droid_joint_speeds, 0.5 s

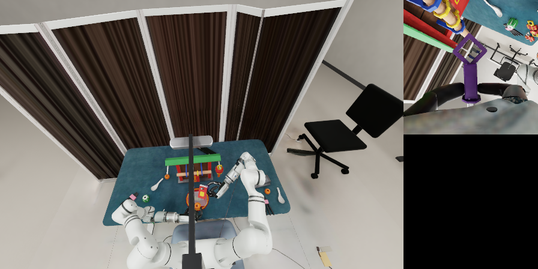R joints 83 -73 -25 -40 -144 112 -70, 324 -49 323, 47 86 -21, -81 32 -49, 15, tips 2 106 105, -9 119 135, -14 82 80, -29 82 69, -48 84 66. L joints -51 -88 8 -77 140 80 92, 249 20 223, 79 -56 -25, -56 -82 7, 39, tips -4 94 115, 13 126 139, 14 82 76, 29 81 63, 47 85 58. Camera -106 -20 1255, 69 -2 -73, -7 -100 -4

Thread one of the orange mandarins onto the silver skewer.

[-0.03, 0.01, 0.09, 0.00, -0.07, -0.02, 0.03, 1.00, 0.000, 0.000, 0.000, 0.000, 0.000, 0.000, 0.000, 0.000, 0.000, 0.000, 0.000, 0.000, 0.000, 0.000, 0.000, -0.26, 0.40, -0.01, 0.09, 0.26, 0.41, -0.16, 1.00, 0.000, 0.000, 0.000, 0.000, 0.000, 0.000, 0.000, 0.000, 0.000, 0.000, 0.000, 0.000, 0.000, 0.000, 0.000]
